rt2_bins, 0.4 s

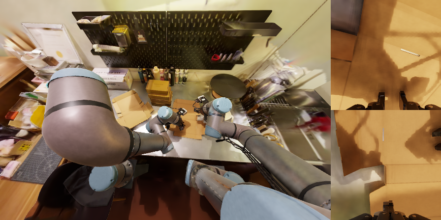R 442 -230 98, 39 4 -92, 10 99 9, 0. L 365 -114 17, 13 -49 -86, 97 26 0, 23. Camera 76 1 748, 49 5 -87, 7 -100 -2

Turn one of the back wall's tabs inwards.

0 127 127 110 128 128 128 255 128 128 127 128 128 128 191
